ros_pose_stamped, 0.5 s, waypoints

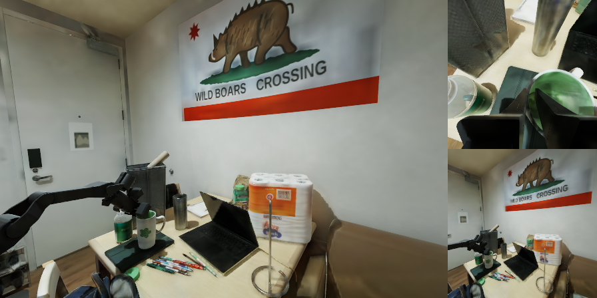R 580 223 169, 66 22 -72, 31 -95 0, 9. Camera 233 -622 558, 74 66 -10, 67 -75 -1
pose: {position: {x: 0.5800, y: 0.2232, z: 0.1686}, orientation: {x: -0.915, y: -0.147, z: -0.371, w: 0.061}}
gripper: {position: 0.0089}

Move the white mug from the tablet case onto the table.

pose: {position: {x: 0.5731, y: 0.2026, z: 0.2095}, orientation: {x: -0.914, y: -0.135, z: -0.379, w: 0.056}}
gripper: {position: 0.0000}
